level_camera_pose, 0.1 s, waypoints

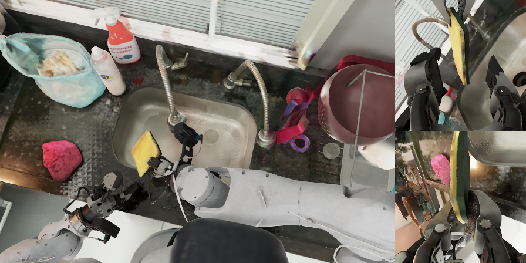R -124 904 150, -60 69 40, 63 72 -30, 12. L -194 940 99, 75 -17 64, 52 75 -40, 49. Camera 1094, 0 97 25, 100 0 0
R469726288440569540563572470012 L452735275575483564552575460049

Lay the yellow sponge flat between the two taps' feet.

R470726288441568543559573464000 L451735277572476565557574464050
